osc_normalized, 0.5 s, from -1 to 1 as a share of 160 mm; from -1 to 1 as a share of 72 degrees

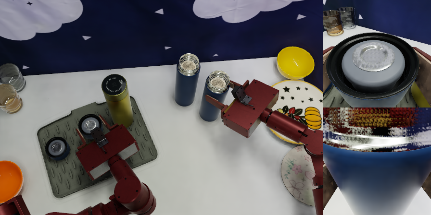R 521 -144 158, 55 79 -26, 82 -57 0, 64. L 403 194 105, 72 61 -32, 65 -76 0, 64. Camera 80 -32 962, 42 4 -91, 9 -100 0

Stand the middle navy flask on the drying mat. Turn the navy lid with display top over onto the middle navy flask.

[0.002, 0.005, -0.016, 0.002, 0.002, 0.002, -1.00, 0.000, 0.000, 0.000, 0.000, 0.000, 0.000, 0.38]
